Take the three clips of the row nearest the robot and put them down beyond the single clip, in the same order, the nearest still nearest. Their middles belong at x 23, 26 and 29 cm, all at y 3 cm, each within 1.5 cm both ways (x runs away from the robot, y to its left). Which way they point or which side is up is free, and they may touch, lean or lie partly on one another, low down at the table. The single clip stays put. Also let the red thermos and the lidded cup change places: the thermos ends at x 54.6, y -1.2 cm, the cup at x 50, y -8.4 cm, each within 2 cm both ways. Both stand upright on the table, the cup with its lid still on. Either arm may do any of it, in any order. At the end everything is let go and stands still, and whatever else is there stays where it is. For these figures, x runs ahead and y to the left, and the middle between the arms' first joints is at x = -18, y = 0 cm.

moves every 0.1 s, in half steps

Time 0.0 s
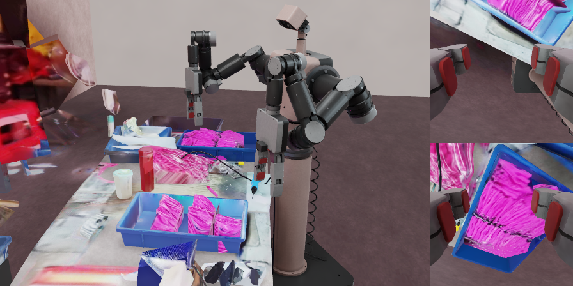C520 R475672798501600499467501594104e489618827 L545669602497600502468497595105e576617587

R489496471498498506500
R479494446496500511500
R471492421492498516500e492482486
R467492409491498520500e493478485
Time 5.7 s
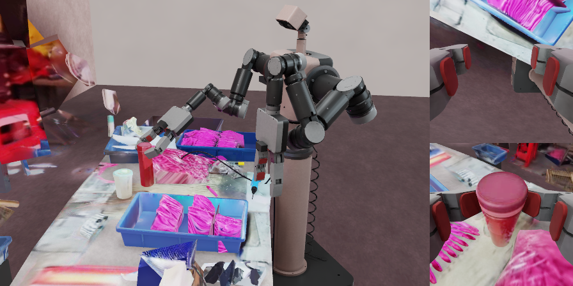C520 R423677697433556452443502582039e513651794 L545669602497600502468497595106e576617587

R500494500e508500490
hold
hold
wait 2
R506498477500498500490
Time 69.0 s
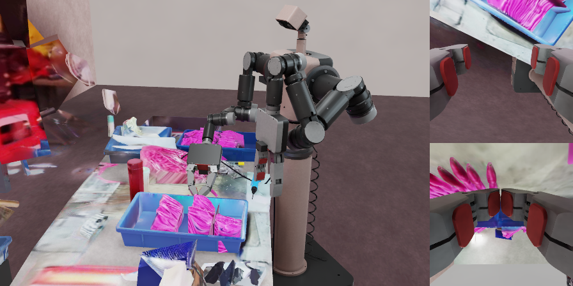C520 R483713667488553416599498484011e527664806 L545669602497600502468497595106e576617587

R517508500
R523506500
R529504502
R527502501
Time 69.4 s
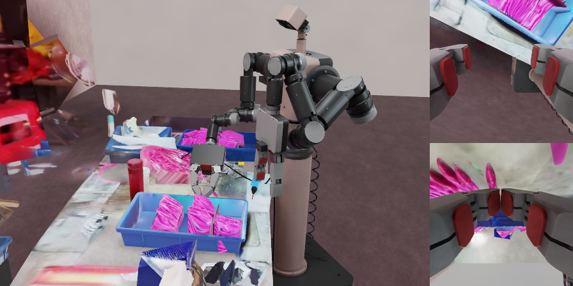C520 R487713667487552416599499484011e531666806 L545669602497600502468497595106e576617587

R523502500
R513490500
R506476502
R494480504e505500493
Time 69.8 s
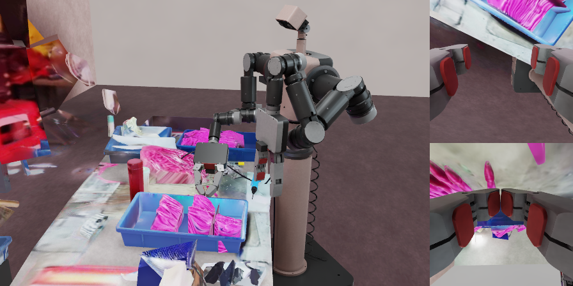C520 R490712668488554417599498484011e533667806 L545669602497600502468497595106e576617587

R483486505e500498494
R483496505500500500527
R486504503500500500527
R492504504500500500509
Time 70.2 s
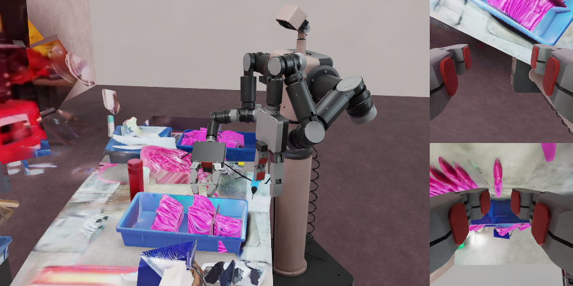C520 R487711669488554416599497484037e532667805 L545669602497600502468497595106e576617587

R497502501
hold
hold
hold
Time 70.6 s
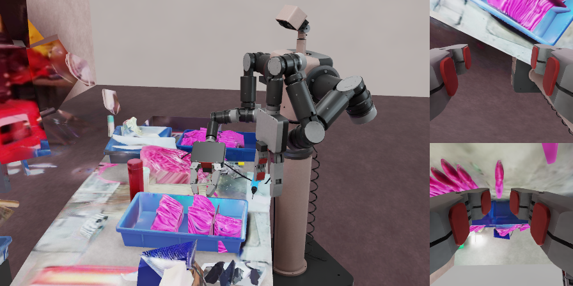C520 R487712669488554417599497484037e532667805 L545669602497600502468497595106e576617587

hold
hold
hold
hold
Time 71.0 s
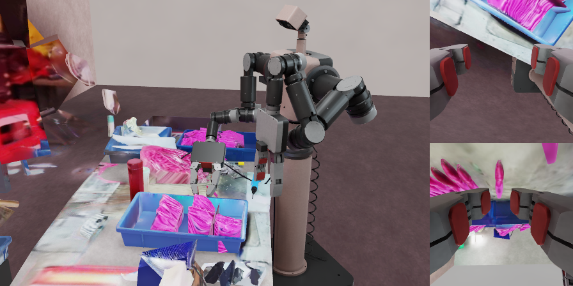C520 R487712669488554417599498484037e532667805 L545669602497600502468497595106e576617587

hold
hold
hold
hold
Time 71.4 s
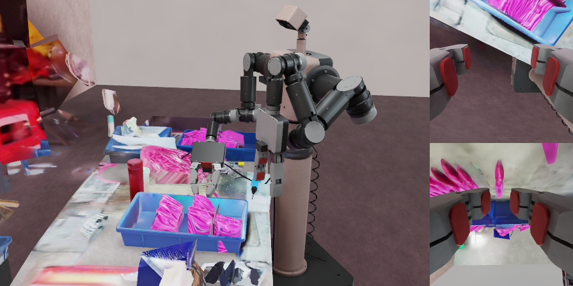C520 R487712669488554417599498484036e532667805 L545669602497600502468497595106e576617587

hold
hold
hold
hold
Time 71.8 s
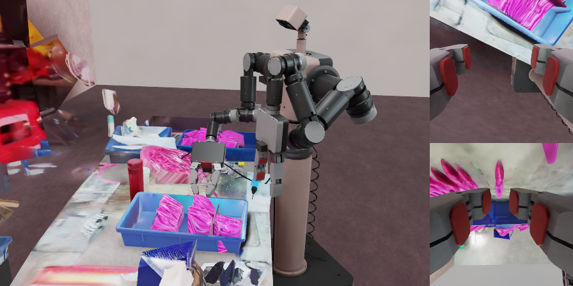C520 R487712669488554417599498484036e532666805 L545669602497600502468497595106e576617587

hold
hold
R497508486500500500494
R493516472
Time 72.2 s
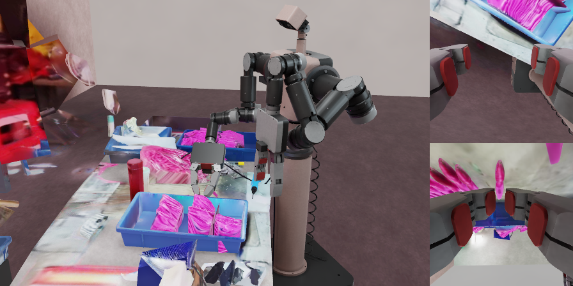C520 R487713667488554417599498484027e532666804 L545669602497600502468497595106e576617587

R495514479500500500506
R497508490
R499508497
R500506500
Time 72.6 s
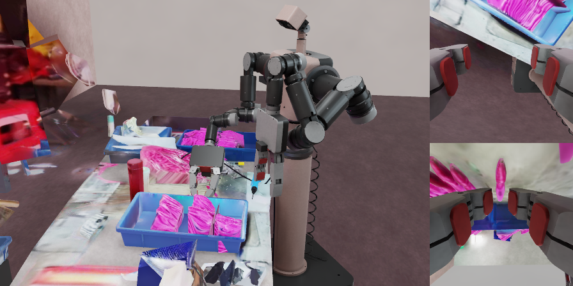C520 R486715665488554417599498484029e531665802 L545669602497600502468497595106e576617587

R500506500500500500491
R500506500
R500504500500500500496
R500504500500500500493
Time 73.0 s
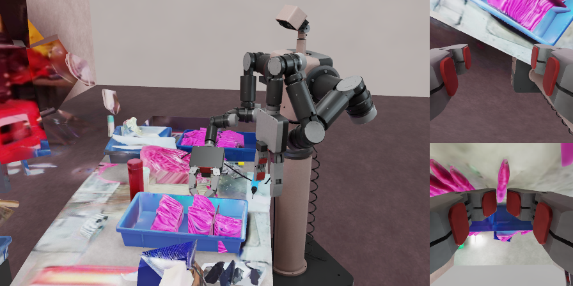C520 R486716665488554416599498484014e531665802 L545669602497600502468497595106e576617587

R500502500500500500506
R500502500
hold
hold
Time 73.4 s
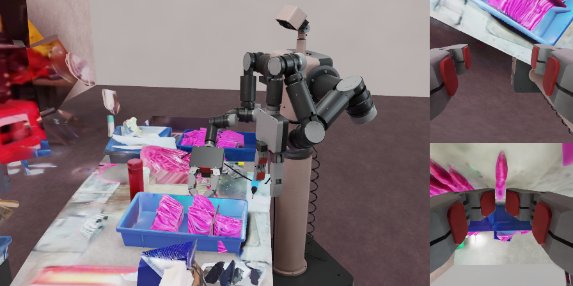C520 R486716665488553416599498484015e531665802 L545669602497600502468497595106e576617587

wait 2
R500492500
R500484500
R500474500
R500466500
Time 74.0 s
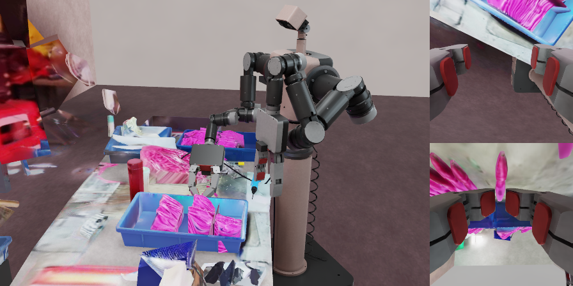C520 R486713665488554417599497484015e531665802 L545669602497600502468497595106e576617587

R500478500
R500494500
hold
hold
R510500512500486500500
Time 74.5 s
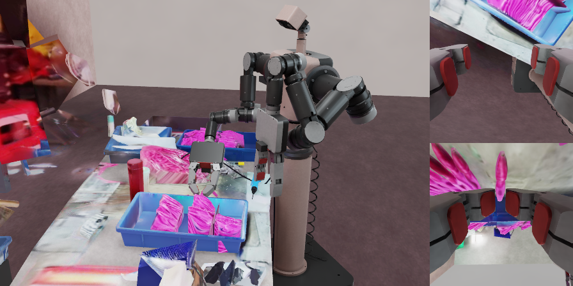C520 R487710665490553416599497487015e529664803 L545669602497600502468497595106e576617587

R520498526500472500500
R518500538500466500500
R519500541500462500500
R518502543502460501500
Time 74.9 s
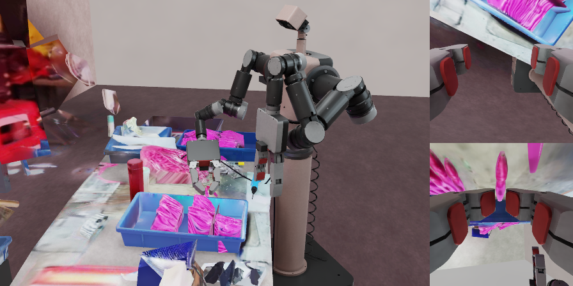C520 R493711673513553416599498514015e512655809 L545669602497600502468497595106e576617587

R519498541502460501500
R517496534500464500500
R516496527499468497500
R510504514499482497500
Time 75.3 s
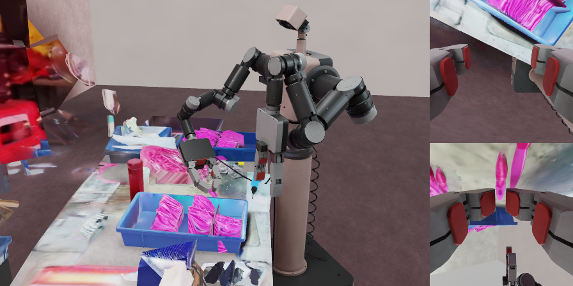C520 R497712680533554423592498539014e502643804 L545669602497600502468497595106e576617587

R505510504
R503510503
hold
R500500500500500500509
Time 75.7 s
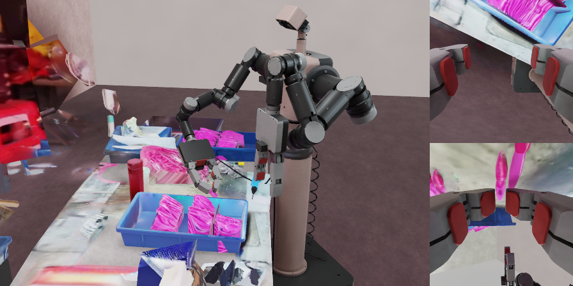C520 R497713680534554423592498540017e502642802 L545669602497600502468497595106e576617587

R500498500500500500509
hold
hold
hold
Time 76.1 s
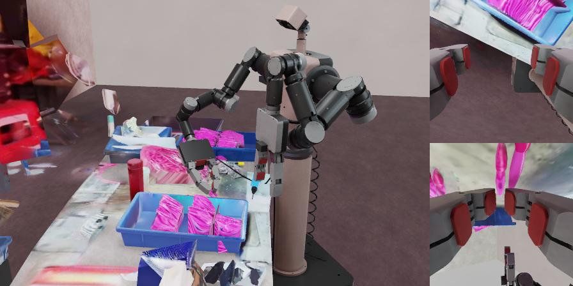C520 R497713680534554423592498540021e502642802 L545669602497600502468497595106e576617587

hold
hold
hold
hold
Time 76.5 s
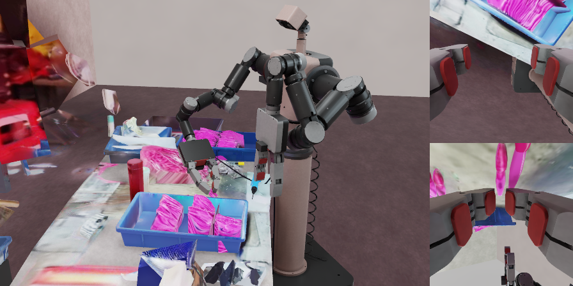C520 R497713680534554423592498540022e502642802 L545669602497600502468497595106e576617587

hold
hold
hold
hold
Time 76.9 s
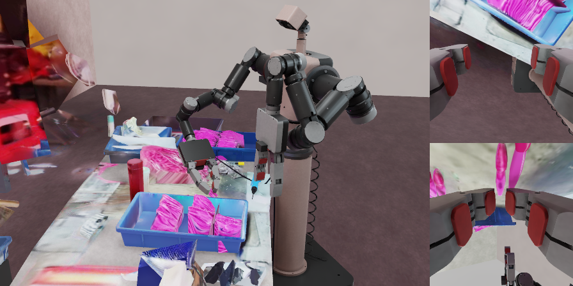C520 R497713680534554423592498540022e502642802 L545669602497600502468497595106e576617587

hold
R494478498500502500500
R489456496500506500500
R462470486499526502500
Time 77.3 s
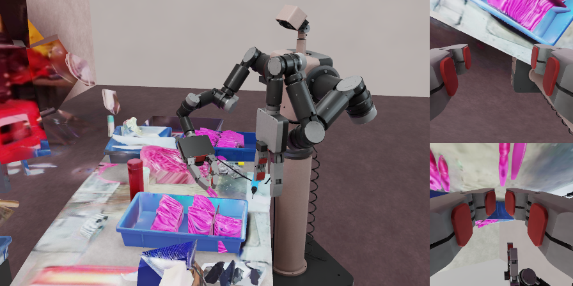C520 R494707679530553421594497534021e502644806 L545669602497600502468497595106e576617587

R437496479499544502500
R436508477500548500500
R433506473500550500500
R449502477499540502515
